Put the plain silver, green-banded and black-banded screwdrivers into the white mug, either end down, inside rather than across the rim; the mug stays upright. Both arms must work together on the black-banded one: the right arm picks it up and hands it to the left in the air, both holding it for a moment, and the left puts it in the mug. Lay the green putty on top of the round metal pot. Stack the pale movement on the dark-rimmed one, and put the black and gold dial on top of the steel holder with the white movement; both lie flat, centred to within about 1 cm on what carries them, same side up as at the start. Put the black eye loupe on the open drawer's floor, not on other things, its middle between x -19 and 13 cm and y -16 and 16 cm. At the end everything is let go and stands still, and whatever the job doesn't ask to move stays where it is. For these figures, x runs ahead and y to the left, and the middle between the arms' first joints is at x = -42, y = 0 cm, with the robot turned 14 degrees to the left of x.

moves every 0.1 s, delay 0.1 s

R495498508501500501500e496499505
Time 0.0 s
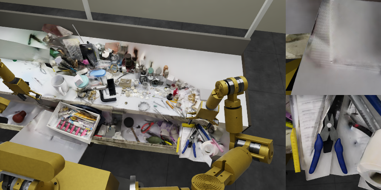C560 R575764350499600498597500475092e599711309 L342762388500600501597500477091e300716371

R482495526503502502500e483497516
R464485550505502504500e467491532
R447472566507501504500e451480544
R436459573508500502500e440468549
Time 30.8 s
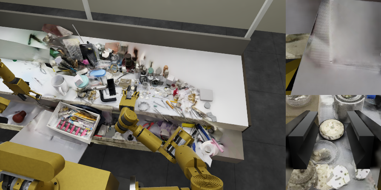C560 R484772419510547587599500488028e535737307 L342762388500600501597500477091e300716371

R499488497495495499521
R500490498489490498521
R504487501488490499514
R506485501488491499500
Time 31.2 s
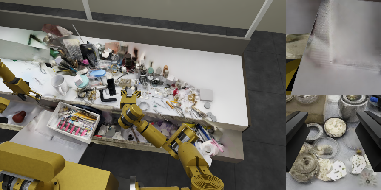C560 R483768417501559581600497501048e539733312 L342762388500600501597500477091e300716371

R506485501488491498500
R505486502488490498500
R505485502488490499500
R505486502488491499500
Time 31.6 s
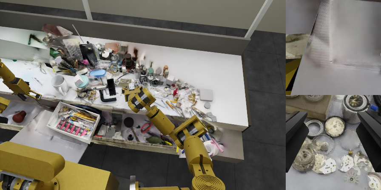C560 R483764415491574567598496518048e544722321 L342762388500600501597500477091e300716371

R505486501488491498500
R504486500487490498500
R503485501487490499500
R503485501487491499500
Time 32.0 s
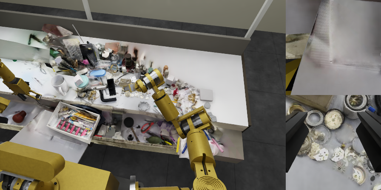C560 R485760414484586549594498534048e545711328 L342762388500600501597500477091e300716371

R501490501493495499500
R499494502
hold
hold
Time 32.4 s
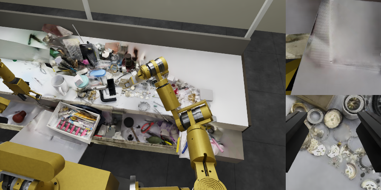C560 R485757415483589543592500538048e544703331 L342762388500600501597500477091e300716371

hold
R507501501499500499500e501500500
R525504502497500496500e502497501
R546506500494500492500e503493503
R562509495490499489500e504489504
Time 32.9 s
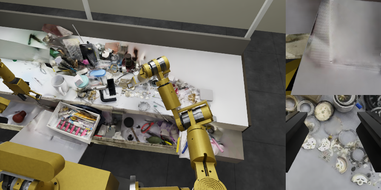C560 R495759414488592537592496540048e544702332 L342762388500600501597500477091e300716371

R566509486486498490500e504487505
R564509475483497492500e504486505
R554507468482495495500e505486505
R541504466484494498500e505487504
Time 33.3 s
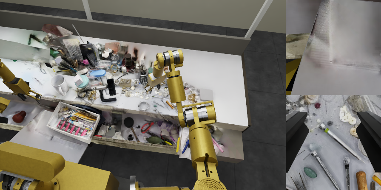C560 R522764404499599514588494548048e546697334 L342762388500600501597500477091e300716371

R529501470486495500500e504490503
R516500481491498500500e502492502
R504499493e501497501
hold
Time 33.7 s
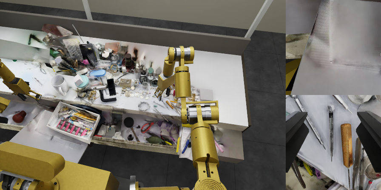C560 R530764396500600501585500552048e547694335 L342762388500600501597500477091e300716371

hold
hold
hold
R501505499500500500465
R501510497500500500465
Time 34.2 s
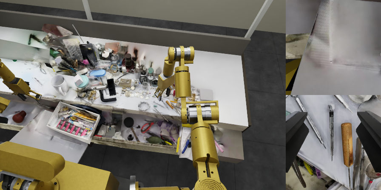C560 R530764396500600501585500552037e547695335 L342762388500600501597500477091e300716371

R502512496500500500476
R502513496
R502513497
R502513497
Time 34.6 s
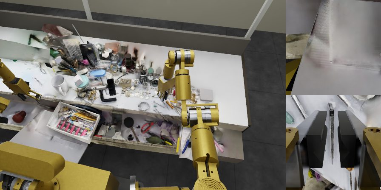C560 R531769394500600500585500552011e548699334 L342762388500600501597500477091e300716371

R502513496
R502513496
R502510497
R501508498
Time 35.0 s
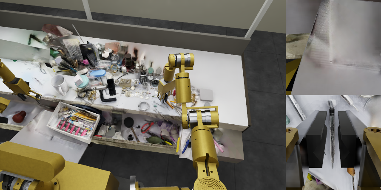C560 R531772394499600502586500552011e549702333 L342762388500600501597500477091e300716371

R500500500
R500500500500500500500
R499495503
hold
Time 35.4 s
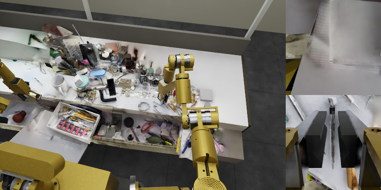C560 R531773394500600501585500552011e549703332 L342762388500600501597500477091e300716371

hold
hold
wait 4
R500500500499500500489
R500500500499501500489
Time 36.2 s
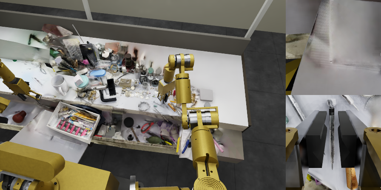C560 R531773393499600501585500552005e549702332 L342762388500600501597500477091e300716371

R500499499
R501499497
R502494498
R501489499
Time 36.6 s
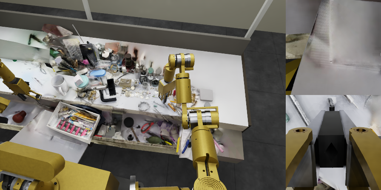C560 R532772393500600500586500552000e549702333 L342762388500600501597500477091e300716371

R500487500
R500486501
R500486501
R500485501
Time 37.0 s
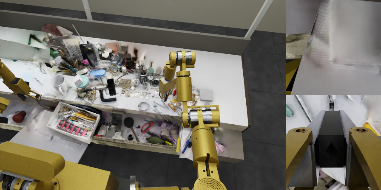C560 R532766393500600501586500552000e549699333 L342762388500600501597500477091e300716371

R500491500
R500497500
hold
hold
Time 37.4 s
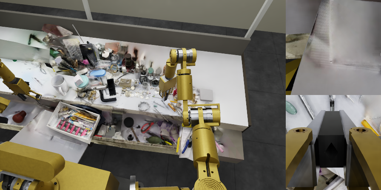C560 R532764393499600501586500552000e549698334 L342762388500600501597500477091e300716371

R500500500500500500540
R500500500500500500540
R500500500500500500540
R500500500500500500521
R500500500500500500507
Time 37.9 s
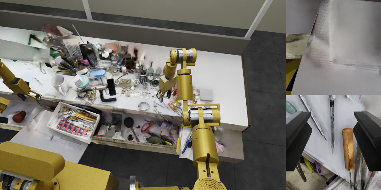C560 R532764393499600501586500552047e549698334 L342762388500600501597500477091e300716371

hold
hold
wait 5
R500505500500500500465
R500510500500500500465
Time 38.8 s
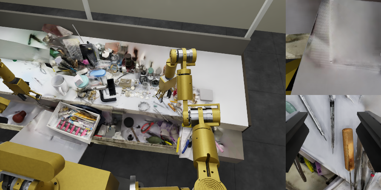C560 R532764393499600501586500552042e549698334 L342762388500600501597500477091e300716371

R500513500500500500476
R500513500
R499513499
R499512499
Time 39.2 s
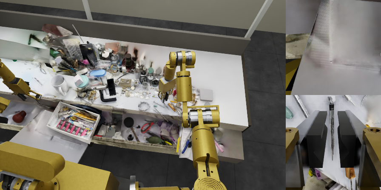C560 R531769393499600501586500552011e549700333 L342762388500600501597500477091e300716371

R500512500
R500513500
R500510499
R500506499
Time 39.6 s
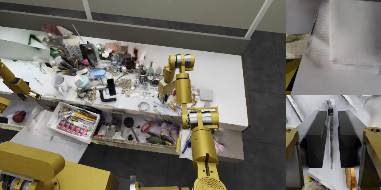C560 R531774393499600501586500552011e549703332 L342762388500600501597500477091e300716371

R500504500
R500503500
R500501499499500500490
R500500499499500500490
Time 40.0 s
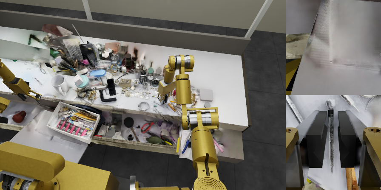C560 R531775393499600500586500551007e549703332 L342762388500600501597500477091e300716371

R500500500500500500495
R500503498499500499495
R500501499500500500495
R499494500
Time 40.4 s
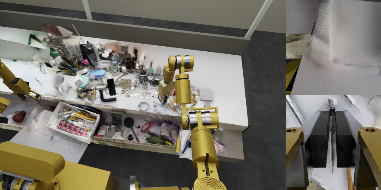C560 R531775393499600501586500551006e549703332 L342762388500600501597500477091e300716371

R500489500
R500486500
R500485501
R500485501
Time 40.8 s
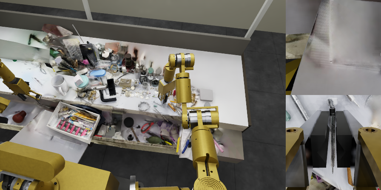C560 R531770393499600501586500552006e549701333 L342762388500600501597500477091e300716371

R500485501
R500486501
R500486501
R500491501
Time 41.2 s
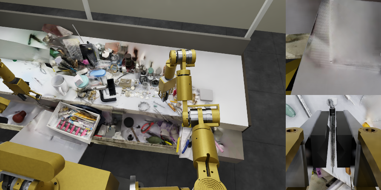C560 R531764393499600501586500552006e549698334 L342762388500600501597500477091e300716371

R500497501
hold
hold
R488498502501496503495e497501500
R455493508505488511495e490506499
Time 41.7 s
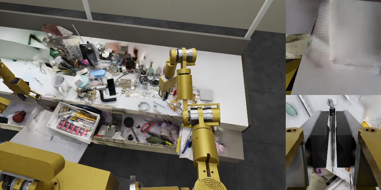C560 R530763394498600501585501553006e547698334 L342762388500600501597500477091e300716371

R418483513510479521495e483512497
R394468513515472528495e478517495
R386451511520471532495e474521492
R397438506523474531495e474521491
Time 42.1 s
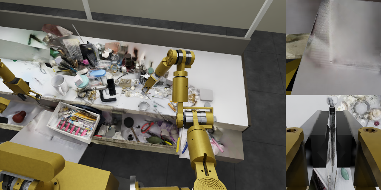C560 R495752399464592513560512579006e542702333 L342762388500600501597500477091e300716371

R416433502523479528495e476520490
R444443499519485522495e482515492
R468463499512492514495e488510494
R489488499504498505495e495504497
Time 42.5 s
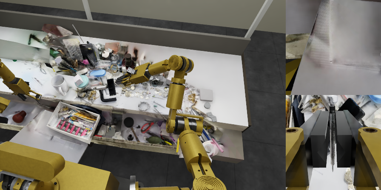C560 R463725401428565523531500595006e533709329 L342762388500600501597500477091e300716371

R497498499
hold
hold
hold
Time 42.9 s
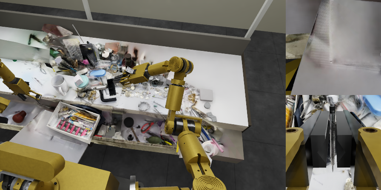C560 R463725401427564524531499595006e532710329 L342762388500600501597500477091e301716371

L501500501e501500500
L503498503500502499500e502499502
L506496506500505498500e504498503
L510494510500507498500e507497505
L513492512501508497500e510496507
L515490515501510496500e511496507
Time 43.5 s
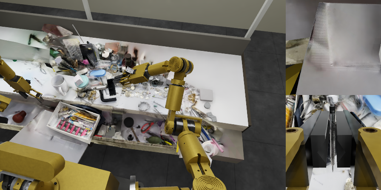C560 R463725401427564524531499595006e532710329 L345760391503600501594498467091e303715373

L517488516501512496500e513494509
L520486518501513496500e516492510
L521484520501515495500e517491511
L522482520502516494500e517490510
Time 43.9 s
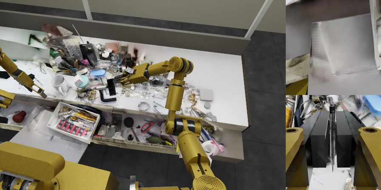C560 R463725401427564524531499595006e532710329 L351755397508600501587493450091e308712376

L523481520503517494500e518489511
L523481519503518495500e519487511
L523479519503518495500e520485511
L523478518503519495500e520484511
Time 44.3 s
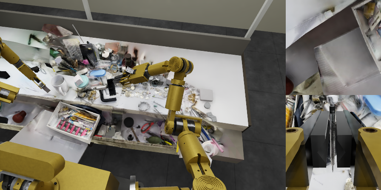C560 R463725401427564524531499595006e532710329 L361747407517599501566489426091e316707381

L524478517504519495500e520483510
L523477516504519495500e519483509
L521478514504519496500e519482508
L520478513504518496500e518482507
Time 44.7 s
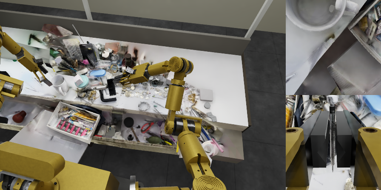C560 R463725401427564524531499595006e532710329 L370738413524597500540490409091e323700384

L520478511504518496500e517482506
L518479509504517496500e515483505
L516481508504515497500e514484504
L514483507504514498500e513485503
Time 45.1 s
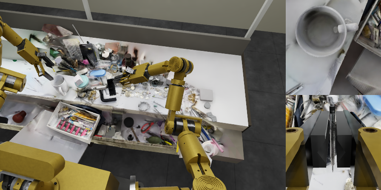C560 R463725401427564524531499595006e532710329 L377729417529596499515495401091e330694387

L513485505504513498500e511487503
L511487504503510498500e509489502
L509489503502508498500e508491501
L506492502502506499500e506493501
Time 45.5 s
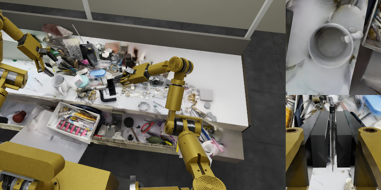C560 R463725401427564524531499595006e532710329 L382724419532595498498499400091e333689387

L504496501501503499500e503496501
L501499500e501498500
L500499500
hold
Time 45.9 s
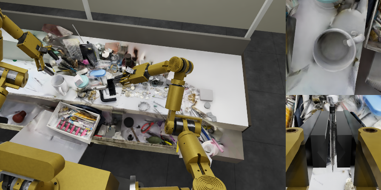C560 R463725401427564524531499595006e532710329 L383723419533595498496500400091e336688388

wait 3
L518500499500503498500e508499500
L562497495499508492500e526499498
L610492485498512485500e547498495
L638489471497515481500e560499489
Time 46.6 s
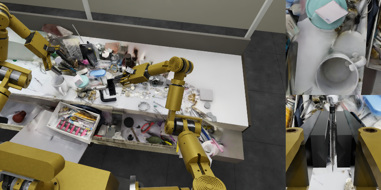C560 R463725401427564524531499595006e532710329 L407721418544590494486500401091e345687386

L637488460496515481500e561499484
L616489457496511485500e552498483
L573493467497507491500e534499487
L529498484498504497500e515499494
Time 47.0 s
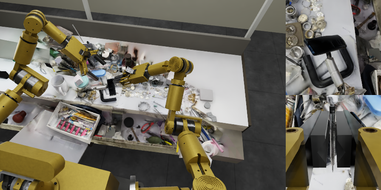C560 R463725401427564524531499595006e532710329 L455716402561577481470500405091e363687381

L506500495
hold
hold
hold
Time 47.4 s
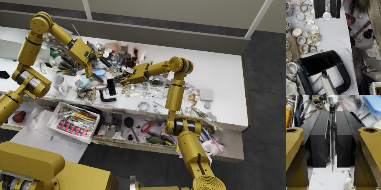C560 R463725401427564524531499595006e532710329 L456717401561577480469499405091e367687380

L506506501e502503498
L516517501e507507495
L518520500501500500500e509508494
L509511498e505505497
L502504498
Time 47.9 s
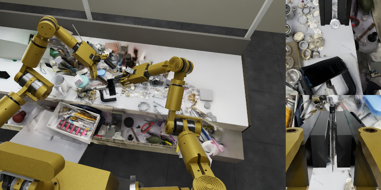C560 R463725401427564524531499595006e532710329 L461722402561577480469500405091e368688379

hold
hold
hold
hold
L500500500500500500460
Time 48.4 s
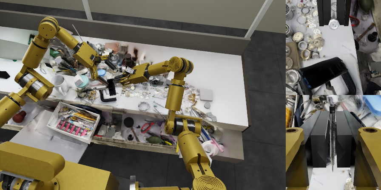C560 R463725401427564524531499595006e532710329 L461722402561577480469500405091e368689379

L500500500500500500460
L500500500500500500460
L500500500500500500460
L500500500500500500460
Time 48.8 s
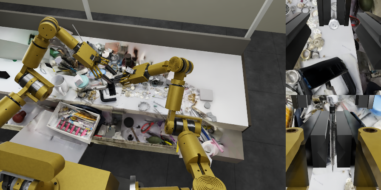C560 R463725401427564524531499595006e532710329 L461722402561577480469500405032e368689379

L500500500500500500469
L500500500500500500488
hold
hold
